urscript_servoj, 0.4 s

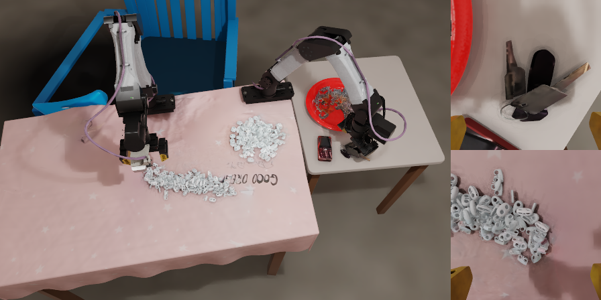R joints 0 84 59 -51 0 0, 297 -229 180, 23 0 -97, 0 -100 0, 93. L joints 41 119 76 -45 -15 -72, 255 509 75, -15 21 -97, 91 41 -5, 94. Camera 933 -42 1239, -52 6 -85, 13 99 -1
servoj([0.0037, 1.4732, 1.0296, -0.8925, -0.0033, -0.0004]) # right
rq_move(3) # right
servoj([0.7222, 2.0732, 1.3294, -0.7941, -0.2574, -1.2616]) # left
rq_move(2) # left

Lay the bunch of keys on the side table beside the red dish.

rq_move(2) # right
servoj([0.7200, 2.0362, 1.3399, -0.8019, -0.2504, -1.2648]) # left
rq_move(0) # left
